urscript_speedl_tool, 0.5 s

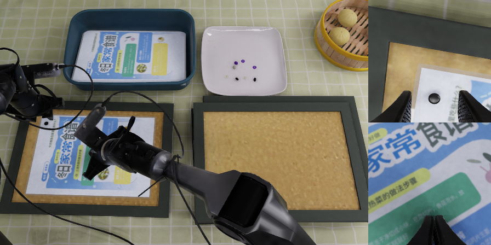R -216 840 301, -49 83 29, 52 1 85, 0. L -359 819 392, -3 99 12, 99 2 13, 34. Camera 866, 0 91 41, 100 0 0

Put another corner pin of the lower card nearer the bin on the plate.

speedl(in_tool([0.001, 0.000, 0.000, 0.00, 0.00, 0.00]), a=5) # right
rq_move(255) # right
speedl(in_tool([-0.001, 0.000, 0.000, 0.00, 0.00, 0.00]), a=5) # left
rq_move(163) # left
